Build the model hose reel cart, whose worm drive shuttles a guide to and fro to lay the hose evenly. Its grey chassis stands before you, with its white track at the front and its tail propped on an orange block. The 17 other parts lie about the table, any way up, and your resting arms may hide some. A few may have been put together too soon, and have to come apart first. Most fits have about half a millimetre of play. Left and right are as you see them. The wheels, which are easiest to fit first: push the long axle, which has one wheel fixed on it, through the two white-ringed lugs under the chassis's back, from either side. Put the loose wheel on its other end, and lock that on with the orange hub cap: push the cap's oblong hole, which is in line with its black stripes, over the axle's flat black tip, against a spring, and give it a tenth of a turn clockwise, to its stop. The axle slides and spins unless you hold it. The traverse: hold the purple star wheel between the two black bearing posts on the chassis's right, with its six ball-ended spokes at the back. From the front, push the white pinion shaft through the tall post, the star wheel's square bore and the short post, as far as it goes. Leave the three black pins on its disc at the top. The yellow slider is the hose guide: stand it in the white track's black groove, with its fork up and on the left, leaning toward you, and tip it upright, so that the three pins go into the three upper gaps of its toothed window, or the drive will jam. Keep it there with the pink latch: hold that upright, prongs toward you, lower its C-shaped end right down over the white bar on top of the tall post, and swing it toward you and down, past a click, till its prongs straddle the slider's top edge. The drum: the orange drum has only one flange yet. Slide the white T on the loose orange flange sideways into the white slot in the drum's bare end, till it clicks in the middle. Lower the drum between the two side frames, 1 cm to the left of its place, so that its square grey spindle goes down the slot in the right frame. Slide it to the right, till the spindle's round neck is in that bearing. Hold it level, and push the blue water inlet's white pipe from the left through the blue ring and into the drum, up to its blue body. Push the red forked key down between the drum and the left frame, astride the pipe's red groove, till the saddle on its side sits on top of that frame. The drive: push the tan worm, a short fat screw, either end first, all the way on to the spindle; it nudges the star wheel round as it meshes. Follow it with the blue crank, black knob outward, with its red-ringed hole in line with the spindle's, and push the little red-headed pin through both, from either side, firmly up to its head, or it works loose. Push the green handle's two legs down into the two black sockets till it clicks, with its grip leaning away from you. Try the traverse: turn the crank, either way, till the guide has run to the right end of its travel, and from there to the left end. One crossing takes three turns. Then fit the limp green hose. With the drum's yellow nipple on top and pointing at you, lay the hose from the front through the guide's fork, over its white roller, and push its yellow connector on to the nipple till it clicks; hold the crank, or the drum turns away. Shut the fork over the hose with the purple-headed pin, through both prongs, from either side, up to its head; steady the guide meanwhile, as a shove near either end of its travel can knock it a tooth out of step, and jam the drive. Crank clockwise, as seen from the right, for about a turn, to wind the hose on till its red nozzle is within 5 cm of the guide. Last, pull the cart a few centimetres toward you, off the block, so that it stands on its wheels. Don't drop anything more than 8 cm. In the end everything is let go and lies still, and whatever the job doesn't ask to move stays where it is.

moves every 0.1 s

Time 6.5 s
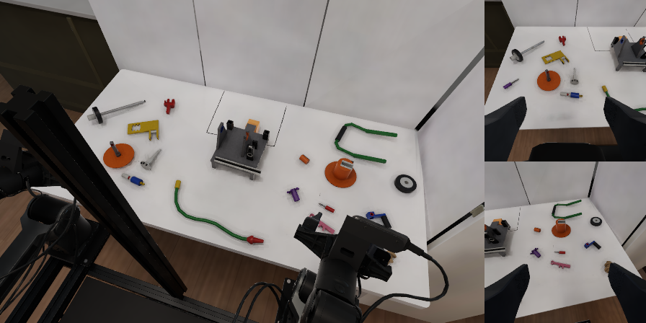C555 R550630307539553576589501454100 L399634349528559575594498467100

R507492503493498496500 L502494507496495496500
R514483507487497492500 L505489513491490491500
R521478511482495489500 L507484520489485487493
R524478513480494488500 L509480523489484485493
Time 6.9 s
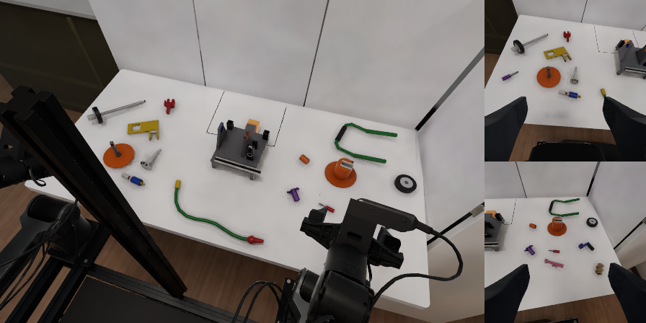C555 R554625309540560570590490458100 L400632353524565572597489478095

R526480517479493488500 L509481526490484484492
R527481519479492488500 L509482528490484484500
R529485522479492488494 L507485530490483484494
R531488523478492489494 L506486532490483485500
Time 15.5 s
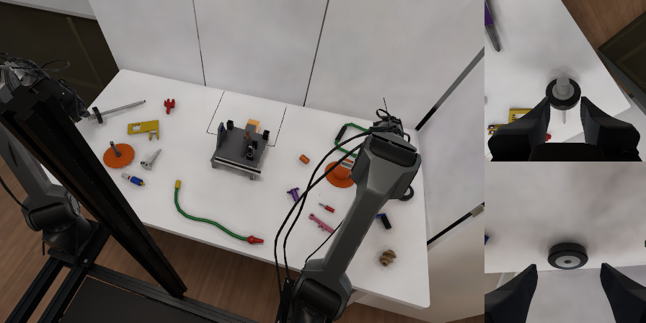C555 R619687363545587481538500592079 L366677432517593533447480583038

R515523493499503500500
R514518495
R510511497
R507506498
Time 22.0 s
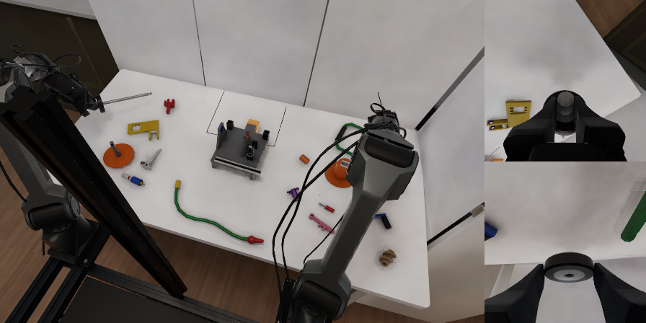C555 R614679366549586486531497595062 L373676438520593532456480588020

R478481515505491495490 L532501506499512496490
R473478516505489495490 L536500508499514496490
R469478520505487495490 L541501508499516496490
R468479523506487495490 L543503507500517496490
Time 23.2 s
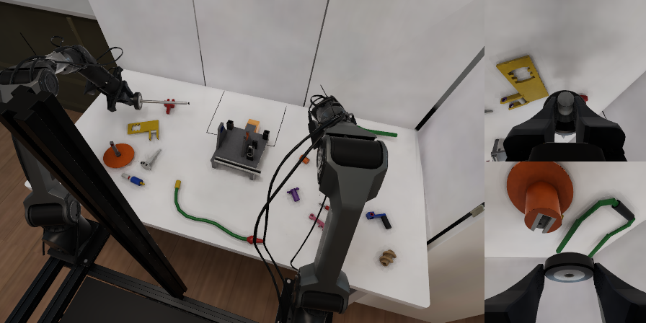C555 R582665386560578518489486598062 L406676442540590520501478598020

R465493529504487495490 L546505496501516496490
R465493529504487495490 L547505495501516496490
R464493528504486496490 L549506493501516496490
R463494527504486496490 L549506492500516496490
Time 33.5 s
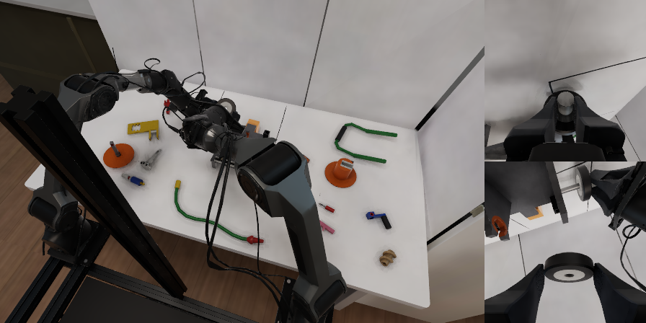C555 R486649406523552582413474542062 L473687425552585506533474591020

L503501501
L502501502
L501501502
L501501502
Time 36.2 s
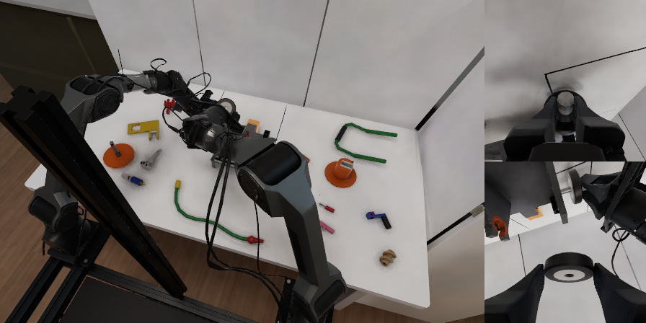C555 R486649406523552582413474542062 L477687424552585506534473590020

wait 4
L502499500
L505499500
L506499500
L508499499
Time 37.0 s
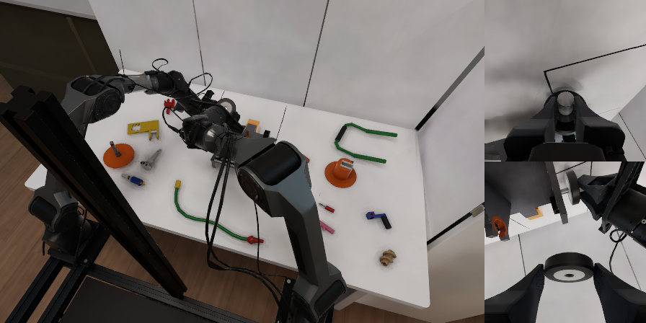C555 R486649406523552582413474542062 L478686424551586506535473590020

L508500499
L508500499
L508499498
L508499498
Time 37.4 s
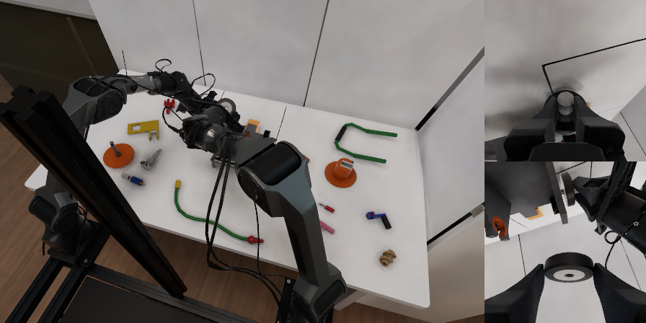C555 R486649406523552582413474542062 L480686423551586506535473590020

L508500498
L508500498
L508500498
L508500499
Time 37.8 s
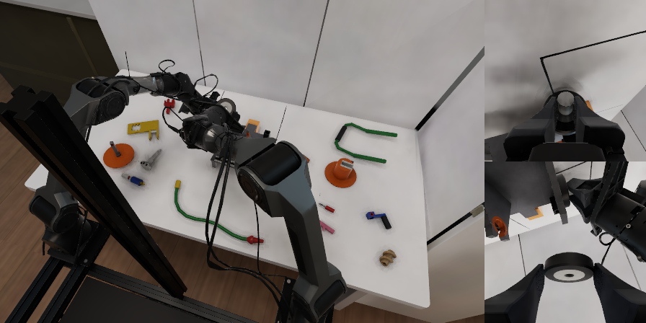C555 R486649406523552582413474542062 L483686422551586506535473590020

L505500500
L503500500
hold
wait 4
R510502510501500508490
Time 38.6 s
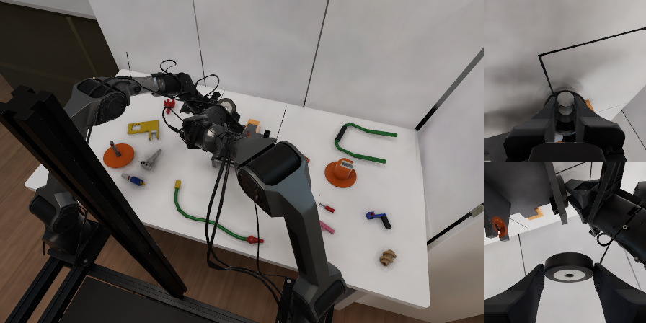C555 R486650407523552582413473542062 L484686422551586506535473590020

R519504521502500516490
R526506526501501522490
R530505526501501524490
R529504521501501524490
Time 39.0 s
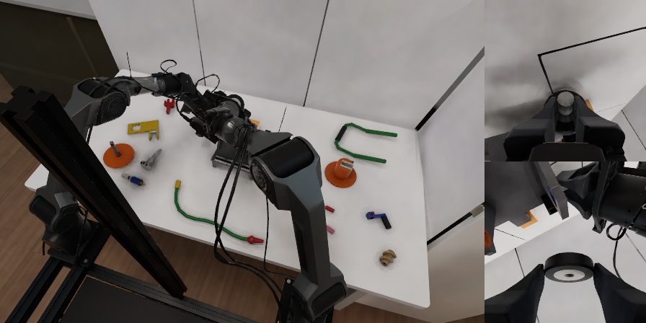C555 R493652414511556582421454542062 L484686422551586506535473590020

R527504517500501525490
R526504513499501525490
R526504510498501525490
R526503506498501525490
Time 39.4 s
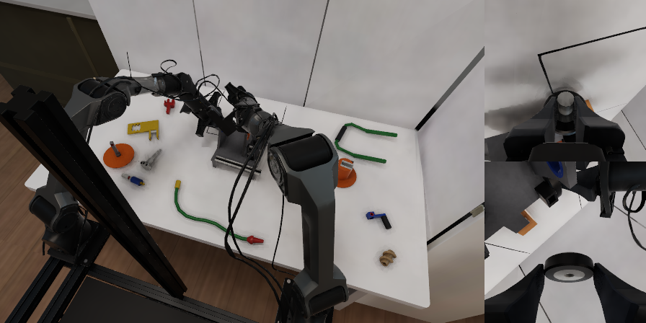C555 R501654419500558581435438544062 L484686422551586506535473590020

R526503503497500526490
R525502498496501526490
R525501495495501525490
R524500492494501525490
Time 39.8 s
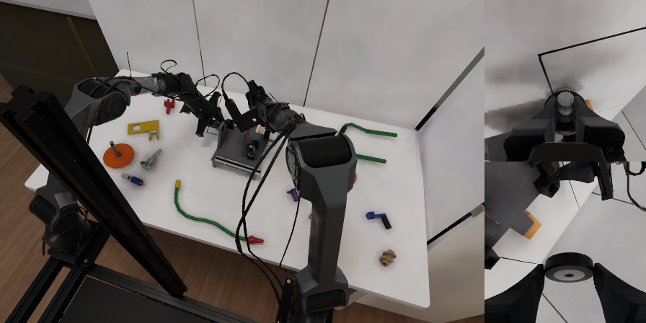C555 R511656419483560579457424548062 L484687422551586506535473590020

R523499490493501525490
R523499486492501525490
R522498483492501525490
R521497480491502525490
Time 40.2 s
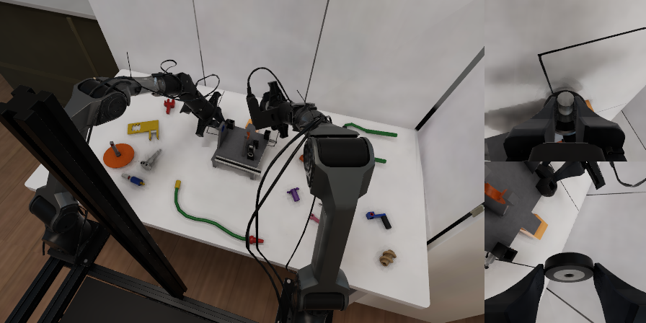C555 R519657416469560574478420556062 L484687422551586506535473590020

R520496479491502525490
R519497477490502524490
R519497476490502524490
R518507476488501523490
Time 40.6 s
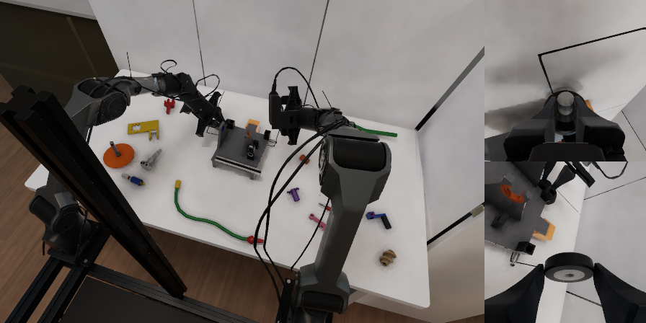C555 R526657409456558568500424565062 L484687422551586506535473590020

R518516477487500523490
R516528480488499522490
R515537483488498521490
R512533487491498517490
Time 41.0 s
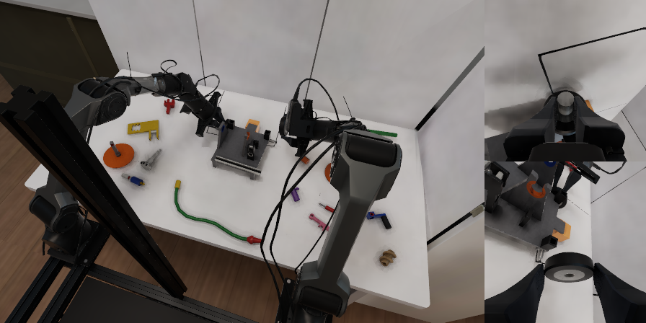C555 R532666403443556560514435575062 L484687422551586506535473590020

R512531488493499517490
R514529489494500518490
R513525490495500516490
R509523493497501516490
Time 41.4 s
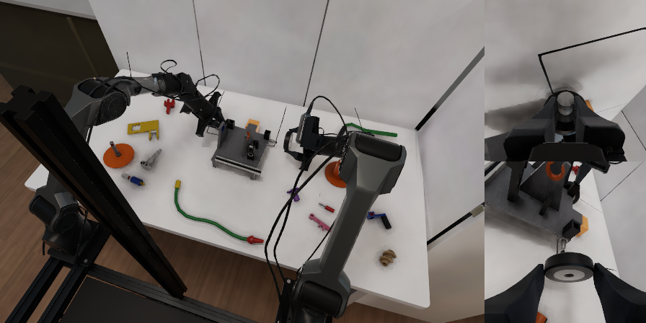C555 R536678399433551554524446580062 L484687422551586506535473590020

R504520497498501515490
R502514499499501512490
R497508504500501508490
R494502507502501505490
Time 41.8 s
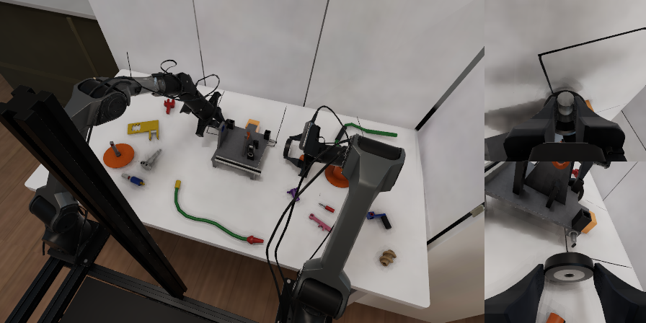C555 R536684398429546553529451582062 L484687422551586506535473590020

R491500509502501503490
R490499509502500503490
R490500508
R492500507
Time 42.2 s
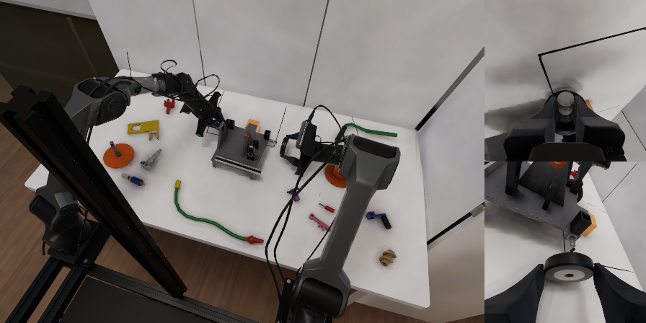C555 R534685401428544553529450582062 L484687422551586506535473590020

R492501506
R493501507
R495500506
R497500505
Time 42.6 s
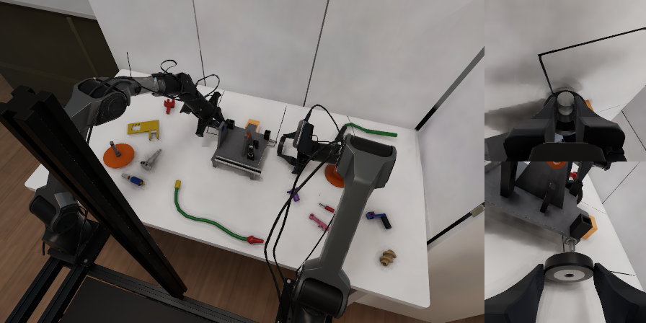C555 R532685402427544553530450582062 L484687422551586506535473590020

R499500503
R500500502
hold
hold
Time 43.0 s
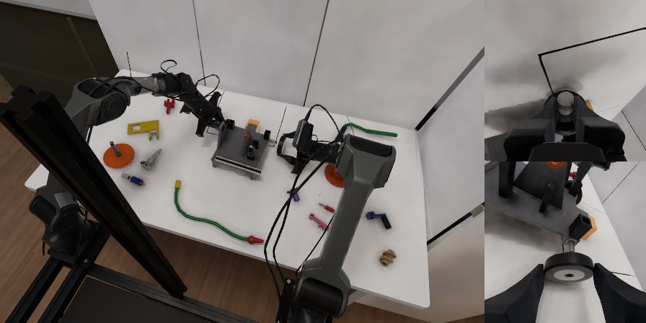C555 R532685402427543554530450581062 L484687422551586506535473590020

hold
hold
hold
hold
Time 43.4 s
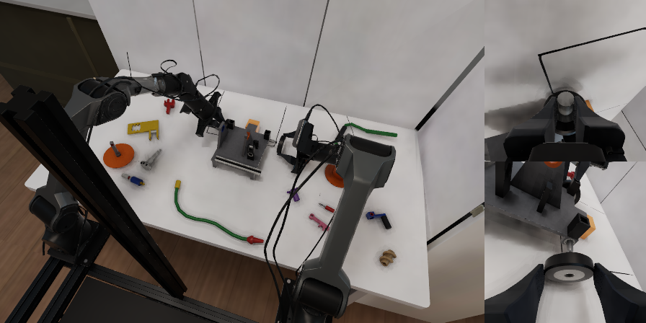C555 R532685403428543554531450581062 L484687422551586506535473590020

hold
R498498501499501500490
R497496503498502501490
R497496503
R498496502
R499496501
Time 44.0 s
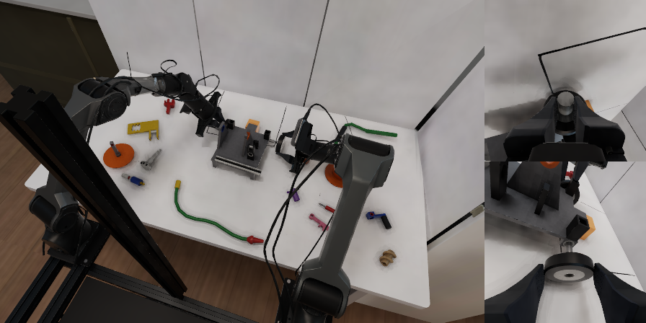C555 R531685403428543555532451581062 L484687422551586506535473590020

R500496501
R500496501
R498497501
R495498502
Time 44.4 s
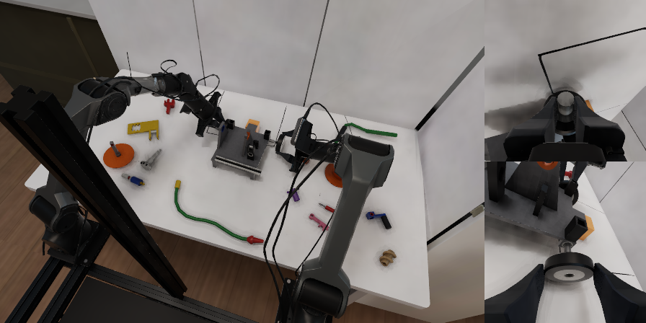C555 R530685404428543555533452581062 L484687422551586506535473590020

R493499503
R492499503
R495499502
R493500503
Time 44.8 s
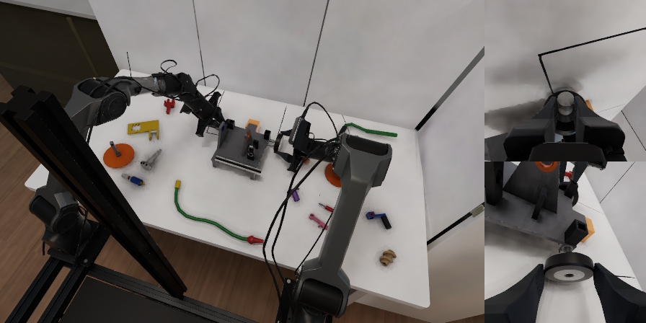C555 R529685404429543555533451581062 L484687422551586506535473590020

R490500503
R500500500
R500500500
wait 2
R502500498
R504500496
R506500494
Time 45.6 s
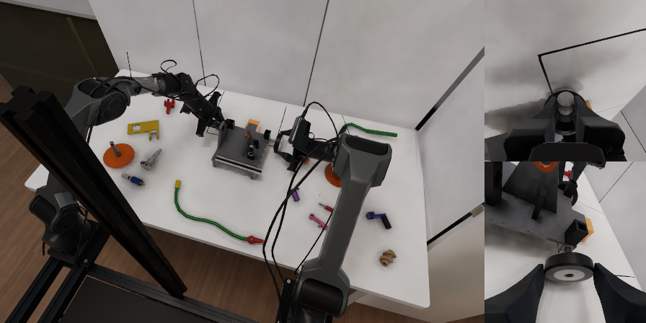C555 R529685405429544555533452581062 L484687422551586506534473590020

R507500493501498500490
R503500495
R498500498
R496500499
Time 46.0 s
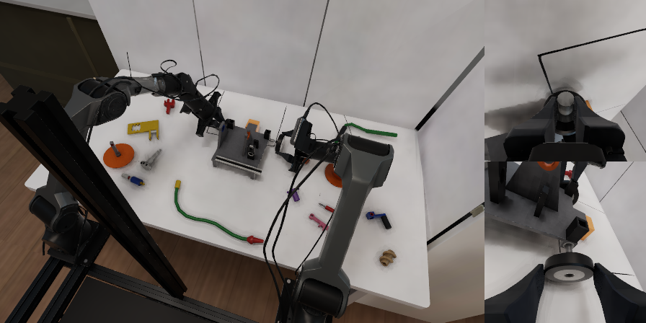C555 R530685404429544555533452581062 L484687422551586506534473590020

R496500499
R498500499
R498500499
hold
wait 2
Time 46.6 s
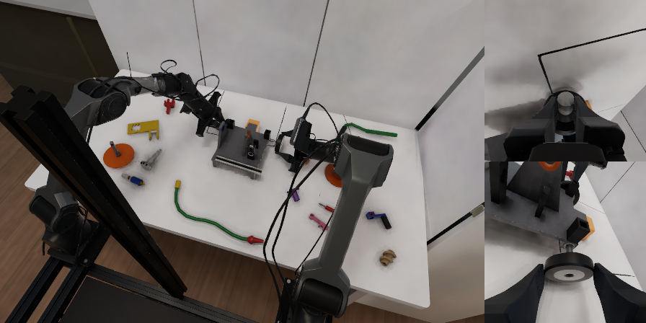C555 R530685404429544555532451581062 L484687422551586506534473590020

R499499500500498501490
R500498500
hold
hold
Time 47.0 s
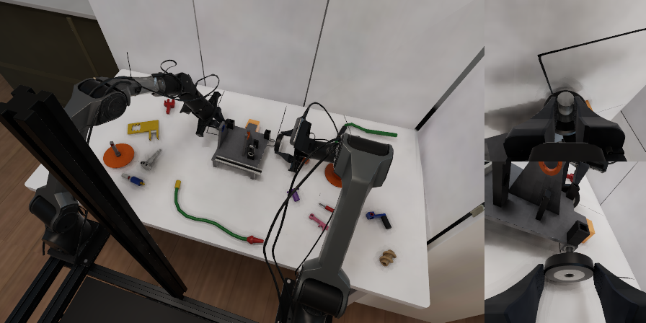C555 R530684404428543554532451581062 L484687422551586506534473590020

R498501502
R495501503
R494501504
R492500504
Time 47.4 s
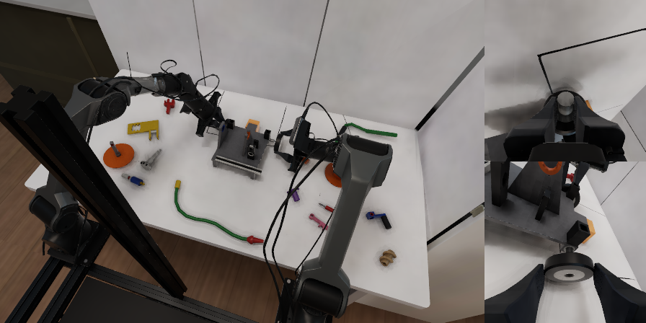C555 R529684404427543554531451581062 L484687422551586506534473590020

R490500505
R488499505
R490499504
R500500500
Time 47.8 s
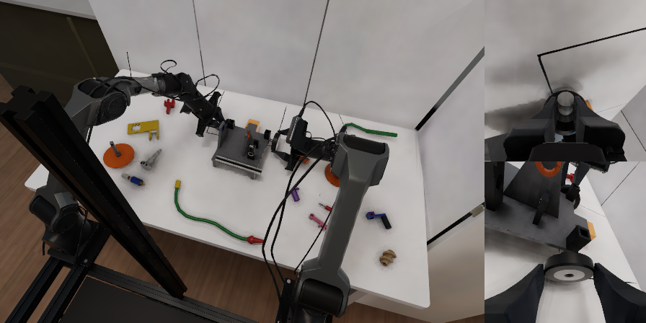C555 R527684405428543554532451581062 L484687422551586506535473590020

R500500500
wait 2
R498500501
R497500501
R495500502
R492500503
R490500504
R490500504
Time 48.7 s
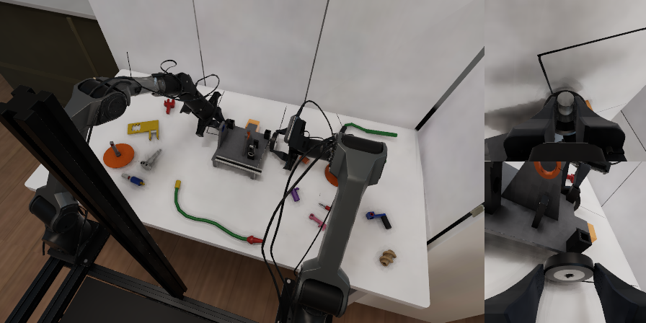C555 R526684406428543554531451581062 L484687422551586506534473590020

R490500504
R490500504
R492500503
R495500502
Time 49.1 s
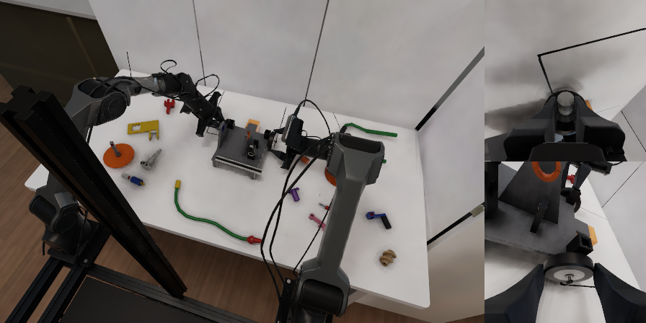C555 R524684406428543554531451581062 L484687422551586506534473590020

R495500502
R495500502
R495500502
R500500500
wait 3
R500500500500500500514
R500500500500500500507
R500500500500500500505
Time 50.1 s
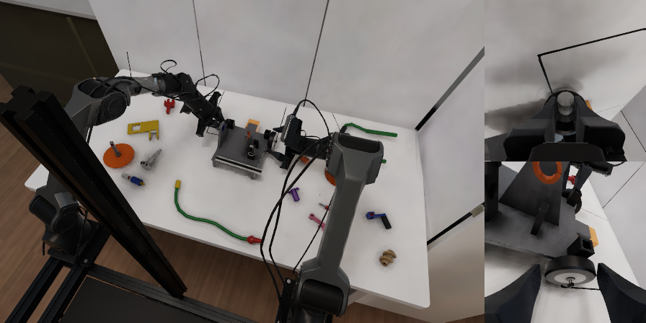C555 R523684406427543553531451582070 L484687422551586506534473590020

R502500500
R504500500
R504500501
R504500500
R515494492
R526488485
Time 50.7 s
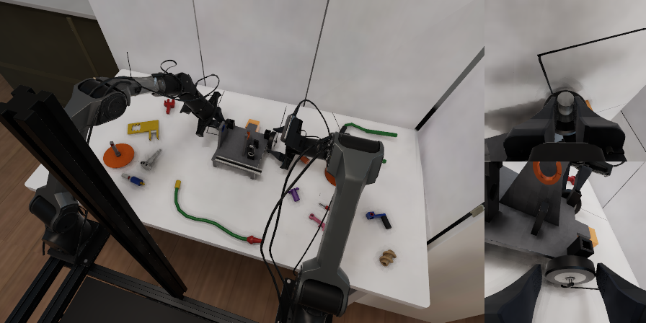C555 R524684406427543554532451582068 L484687422551586506534473590020

R523488485
R523484485500500499492
R523480485500499499492
R526480500503504496492
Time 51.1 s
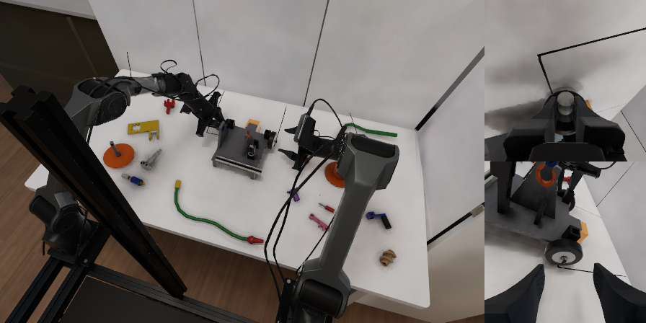C555 R533678402428543555533451581060 L484687422551586506534473590020

R528482515506509494495
R519489517505508494500
R522490524507512492500
R526489529509515489500
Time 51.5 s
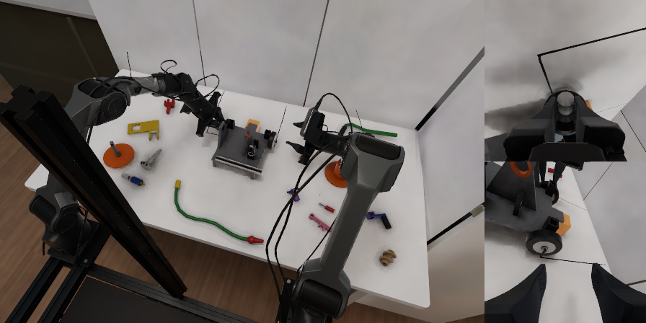C555 R540675407437543564538445574057 L484687422551586506534473590020

R522490524507512490500
R524489524507513490500
R528488525507515489500
R523489521506513491500
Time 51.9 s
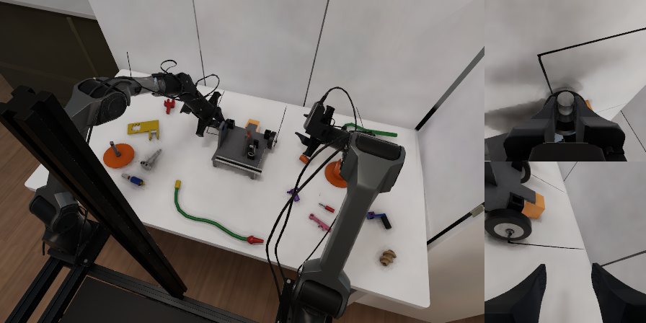C555 R549673415452544576543436564057 L484687422551586506534473590020

R528488521505514490500
R531487521504516489500
R526488517504513491500
R530488516503515490500
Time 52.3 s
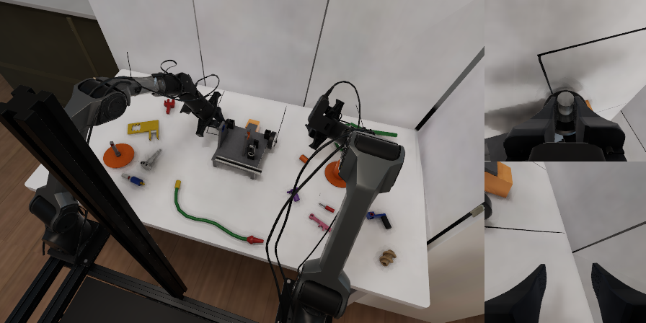C555 R558671421469544584546430554057 L484687422551586506534473590020

R534487515502517490500
R527489511501514491500
R530488508499516491500
R534488507498518491500
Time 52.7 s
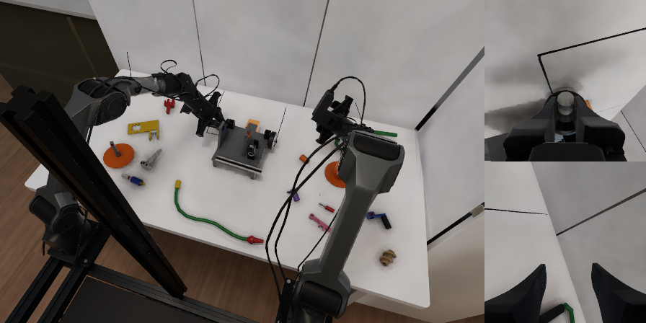C555 R568669424488546588548426546057 L484687422551586506534473590020

R539489503496521491495
R541490499494522492495
R537494493491522494500
R534497488488521496500
